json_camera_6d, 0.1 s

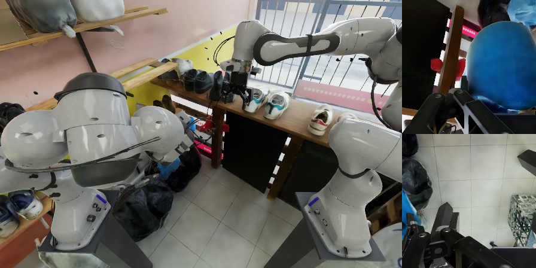R 159 -131 861, -5 83 56, 80 37 -47, 89. L -98 7 1010, 15 19 97, -99 -3 16, 66. Camera 720, -4 -74 -67
{"right": {"position": [0.159, -0.131, 0.861], "rotation": [0.599, -0.426, 0.678, 0.799, 0.368, -0.475], "gripper": 0.089}, "left": {"position": [-0.098, 0.007, 1.010], "rotation": [-0.056, 0.982, -0.182, -0.987, -0.026, 0.160], "gripper": 0.066}}

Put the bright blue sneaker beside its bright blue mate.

{"right": {"position": [0.161, -0.132, 0.860], "rotation": [0.597, -0.428, 0.678, 0.801, 0.365, -0.475], "gripper": 0.089}, "left": {"position": [-0.143, 0.003, 1.021], "rotation": [0.068, 0.981, -0.179, -0.995, 0.079, 0.057], "gripper": 0.027}}
